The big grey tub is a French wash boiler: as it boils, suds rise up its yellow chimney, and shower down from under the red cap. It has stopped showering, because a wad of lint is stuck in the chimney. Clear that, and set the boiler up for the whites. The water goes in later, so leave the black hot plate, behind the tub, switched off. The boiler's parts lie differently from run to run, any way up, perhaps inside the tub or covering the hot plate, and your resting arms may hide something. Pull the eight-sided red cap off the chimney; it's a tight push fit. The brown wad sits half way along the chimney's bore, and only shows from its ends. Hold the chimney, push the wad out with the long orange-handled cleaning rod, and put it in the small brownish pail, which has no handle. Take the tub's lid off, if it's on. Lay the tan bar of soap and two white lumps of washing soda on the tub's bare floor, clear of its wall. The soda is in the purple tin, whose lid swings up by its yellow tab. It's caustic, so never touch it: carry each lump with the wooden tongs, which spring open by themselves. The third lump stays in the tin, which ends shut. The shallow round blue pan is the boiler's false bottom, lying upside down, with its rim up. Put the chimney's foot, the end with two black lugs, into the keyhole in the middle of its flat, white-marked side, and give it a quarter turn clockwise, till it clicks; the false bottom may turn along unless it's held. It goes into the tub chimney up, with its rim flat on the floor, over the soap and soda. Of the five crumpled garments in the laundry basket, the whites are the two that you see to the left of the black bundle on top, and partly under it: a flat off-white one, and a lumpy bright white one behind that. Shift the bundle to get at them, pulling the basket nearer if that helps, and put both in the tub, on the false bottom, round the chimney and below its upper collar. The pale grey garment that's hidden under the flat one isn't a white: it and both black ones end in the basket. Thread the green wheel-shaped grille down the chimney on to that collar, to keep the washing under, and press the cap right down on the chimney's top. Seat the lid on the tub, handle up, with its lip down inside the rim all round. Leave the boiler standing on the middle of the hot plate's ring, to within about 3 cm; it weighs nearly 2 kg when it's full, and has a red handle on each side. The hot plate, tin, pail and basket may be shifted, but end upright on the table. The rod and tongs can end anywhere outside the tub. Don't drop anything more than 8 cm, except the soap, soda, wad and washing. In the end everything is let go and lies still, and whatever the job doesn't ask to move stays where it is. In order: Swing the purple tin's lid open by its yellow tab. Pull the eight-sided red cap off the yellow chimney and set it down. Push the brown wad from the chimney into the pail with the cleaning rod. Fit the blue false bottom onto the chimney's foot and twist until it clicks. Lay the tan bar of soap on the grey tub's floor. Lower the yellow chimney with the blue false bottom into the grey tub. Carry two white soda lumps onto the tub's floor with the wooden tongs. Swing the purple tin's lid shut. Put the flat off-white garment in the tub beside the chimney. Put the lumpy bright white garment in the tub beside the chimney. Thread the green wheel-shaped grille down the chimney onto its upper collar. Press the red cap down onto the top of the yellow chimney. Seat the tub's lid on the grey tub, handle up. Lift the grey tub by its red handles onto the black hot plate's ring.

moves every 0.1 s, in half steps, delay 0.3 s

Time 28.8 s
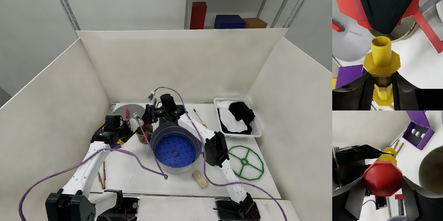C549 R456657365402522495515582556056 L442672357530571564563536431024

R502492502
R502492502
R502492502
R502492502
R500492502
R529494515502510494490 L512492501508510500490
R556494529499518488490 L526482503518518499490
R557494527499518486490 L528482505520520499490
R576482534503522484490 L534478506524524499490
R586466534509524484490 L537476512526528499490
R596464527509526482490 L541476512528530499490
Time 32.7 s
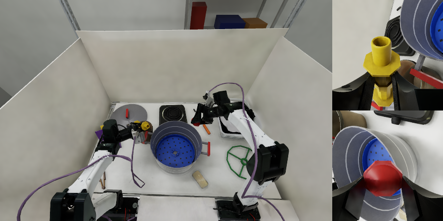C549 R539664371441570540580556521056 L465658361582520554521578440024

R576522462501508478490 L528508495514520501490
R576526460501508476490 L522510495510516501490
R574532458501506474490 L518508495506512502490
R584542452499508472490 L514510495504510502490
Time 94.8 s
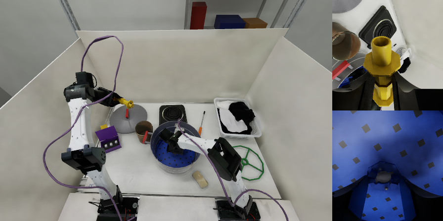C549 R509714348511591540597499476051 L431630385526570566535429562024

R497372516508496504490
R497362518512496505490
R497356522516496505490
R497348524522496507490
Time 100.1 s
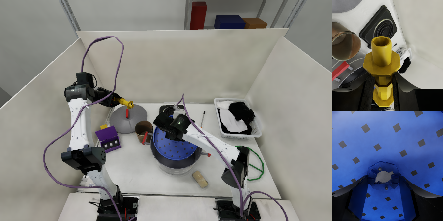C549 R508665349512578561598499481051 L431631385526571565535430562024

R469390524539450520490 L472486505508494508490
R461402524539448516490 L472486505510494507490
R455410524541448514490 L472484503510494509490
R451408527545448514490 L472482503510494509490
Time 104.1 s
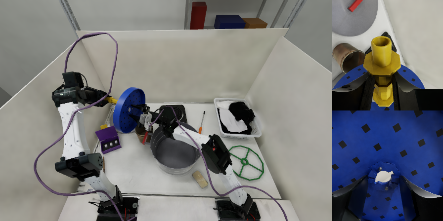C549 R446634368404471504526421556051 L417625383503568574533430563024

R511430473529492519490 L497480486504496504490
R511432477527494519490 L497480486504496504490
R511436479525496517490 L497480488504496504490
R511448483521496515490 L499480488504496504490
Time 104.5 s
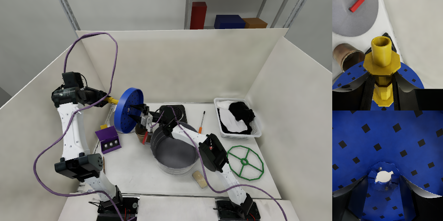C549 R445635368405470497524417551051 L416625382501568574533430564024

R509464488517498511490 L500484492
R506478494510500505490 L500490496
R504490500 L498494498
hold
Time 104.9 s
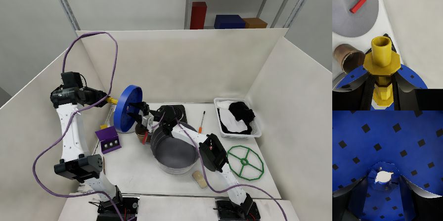C549 R446629366407465492528415544051 L416623381499567574533430564024

R500502504
R500504504
R500502504
R500504504
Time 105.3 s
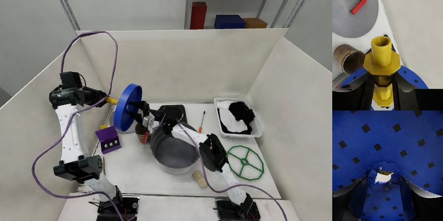C549 R446626365408463490530413540051 L416623380498567575532430563024

R500504504
R500504502
hold
hold
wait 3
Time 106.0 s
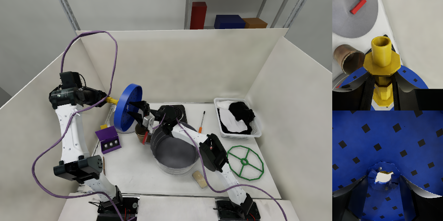C549 R446627365407464490529413541051 L416622380498566575532430563024

hold
hold
R500496500
R502492500
R502490500
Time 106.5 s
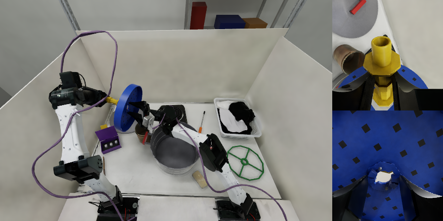C549 R446627366407465491529414541051 L416622380498566575533430563024

R502490498
R502492498
R502492498 L506510502502502498490
R502492498 L510516501
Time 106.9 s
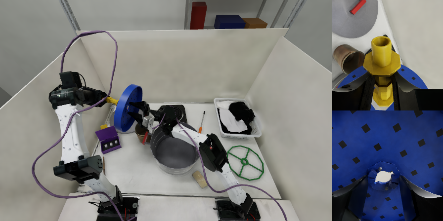C549 R446628366407465491529414542051 L416622380498566575533430563024

R502492498 L510518501
R502492498 L512512501
R502492498 L516506501506502500490
R502492498 L518508501508502500490
R502492498 L520508499506502500490
R502492498 L520504499506500502490
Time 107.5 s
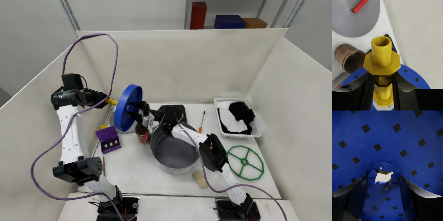C549 R446628366407465491529414542051 L416625380499567574532430564024

R502492498 L516500503
R502492498 L510504503
R502492498 L502504504
R500494498 L500506502
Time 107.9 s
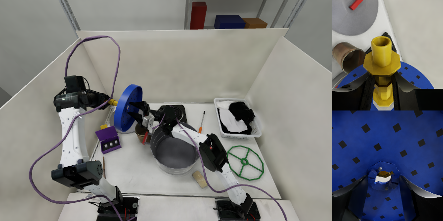C549 R446628366407465491529414542051 L419626379500566575533429562024

R500496498 L500508502
L500508500
L502506500
hold
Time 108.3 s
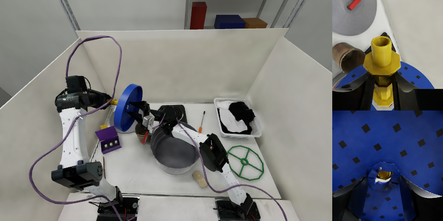C549 R446627366407464491529414541051 L420625379500565576533428562024

hold
hold
hold
hold
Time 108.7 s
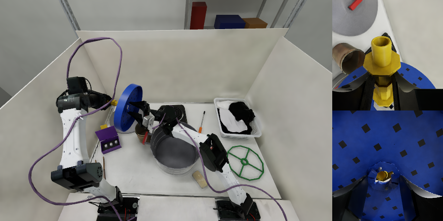C549 R446627366407464491529414541051 L420626379499565576533428562024

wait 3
L502498498
L502492496
L502492496
L502492496
L502492496
L502492496
L500494498
L500496500
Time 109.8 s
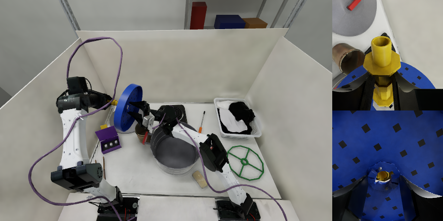C549 R446627366407464491529414541051 L420626379499565576533428561024

hold
L500504502
L498504502
L498506504
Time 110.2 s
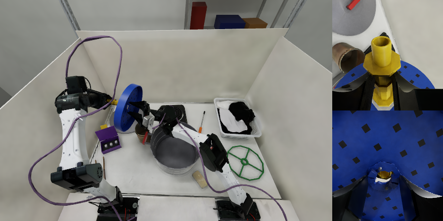C549 R446627366407464491529414541051 L421624379499564577533428561024

L498504504
L498504504
L498504504
hold
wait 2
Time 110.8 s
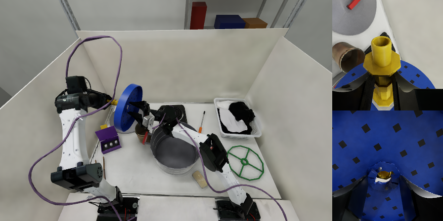C549 R446627366407464491529414541051 L421625379499565576533428561024

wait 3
L504498500500500504490
L510498497502498506490
L516498497
L520500495
L514498493
L513502489
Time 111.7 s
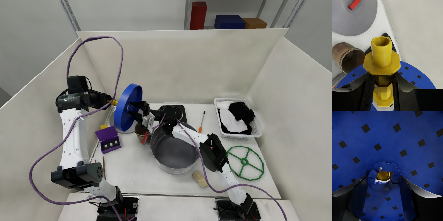C549 R446627366407464491529414541051 L421625379498565576533429562024

L517502485
L517504485
L523506485
L525508485
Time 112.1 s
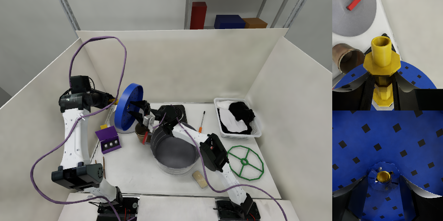C549 R447627367407464492530414541051 L423625380497564576534429562024

L523510485
L513504487
L505502488
L503502490
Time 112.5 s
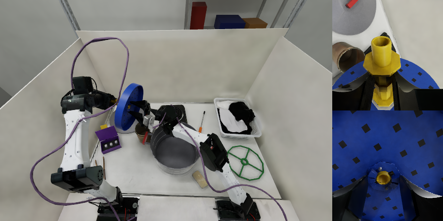C549 R447627367407464492530414541051 L425625379497564576534429561024

L503502490
L503502490
L503502490
L503500490
L504502492
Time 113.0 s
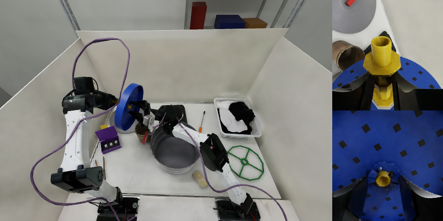C549 R447627367407464492530414541051 L426626378497565576534429561024

L506502494
L506504496
L504504496
L504504496
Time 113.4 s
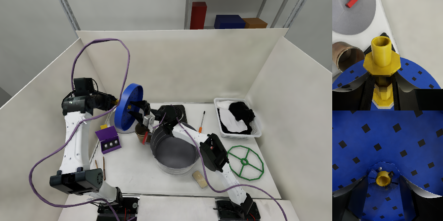C549 R447627367407464492529414541051 L426625378495563577533428561024

L504504496
L504504496
L504504498
L504504498
L504504498
L504504498
R500500500492498502490 L504504498504504498490
R500498500486496505490 L504502498510506495490
R500498502478496507490 L504502498520508493490
R502496504473496511490 L506500500523510489490
R502496506467496514490 L506500504529512488490
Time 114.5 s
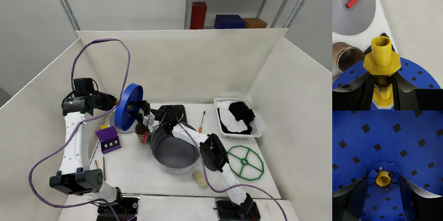C549 R447627366407464492529414542051 L426625378495562578534428560024

R503496510461496516490 L508500510531514488490
R503500516453498516490 L507500514536516490490
R501502518451500519490 L507500516538516490490
R501504518449500521490 L507502516540518490490
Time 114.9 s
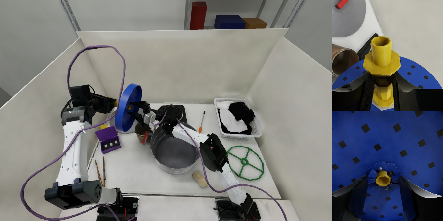C549 R447626365408462490528419552051 L426624376499552585531419550024

R501504518447500521490 L507500514542518490490
R503504518447500523490 L509500514542518490490
R503504518449500523490 L509498512542518490490
R505502516451502523490 L509496512542518492490
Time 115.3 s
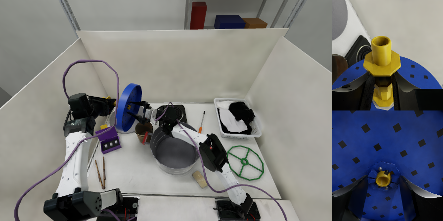C549 R447625365410457495529432568051 L426624376505534594527409532024

R505504516451502523490 L508496510542518492490
R505502514455502522490 L508496508538518492490
R505498512455500522490 L508490506538518494490
R507494510461500522490 L510484503536516496490
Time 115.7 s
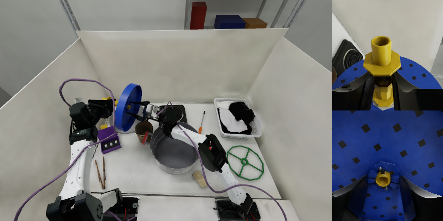C549 R447626367412452503530450581051 L426624377510515598522403512024

R506496508465500520490 L510486503534516496490
R506500508475502515490 L510494503524514497490
R504504508483504511490 L508500504514512499490
R502506508486504509490 L508502504506510500490
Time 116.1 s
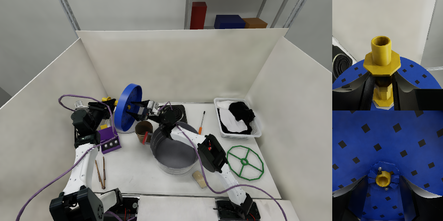C549 R447625367415448510531467589051 L426624377513498599518402495024

R502508508488506507490 L506506504502510502490
R502510508488506507490 L506508506502510502490
R502510508488506507490 L506508504502510502490
R502508508490504505490 L506506504502508500490
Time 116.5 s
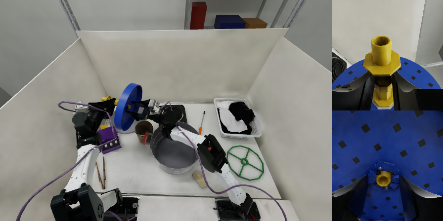C549 R447624367416446512531472591051 L426622377515491598517402488024

R502502506490502505490 L506500500504506502490
R504496504492502504490 L506494498504504502490
R502496504492500504490 L506494498
R502498506492500502490 L504496500
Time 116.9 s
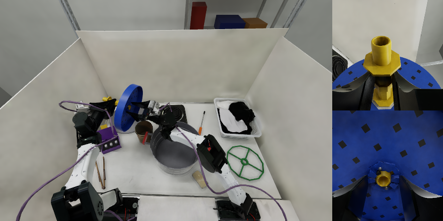C549 R447626368417446514533474591051 L426624378517491598517402489024

R502498506494500502490 L504498500
R502500506
R502498506
R500498506
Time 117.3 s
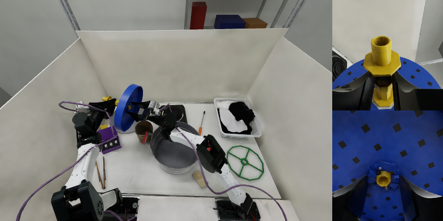C549 R448626368418445515534475591051 L426623378518490598517402487024

R500500504
R500500504
R500500504500502500518
R500500504500502500518
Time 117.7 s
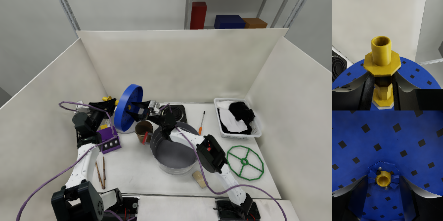C549 R448626368418445516533477591051 L426623378518490598517402487024

R500498504500502500517
R494510494508498492500
R492512492509498490500
R492512492511498489500
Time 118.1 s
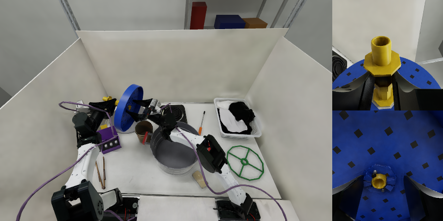C549 R449624369421442520536483592067 L426623378519490598518403486024

R492512492509498490500
R501514490509498490500
R513518487506496492500
R533522482502496492500
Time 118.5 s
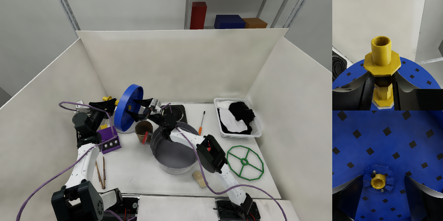C549 R449624369421442520536482592068 L427623378519490598518403486024

R551524477500496494500 L498496500
R570524468498496492500 L490490503504494498490
R580526462496498492500 L476482505506488498490
R561534473493496490500 L468480506508486498490
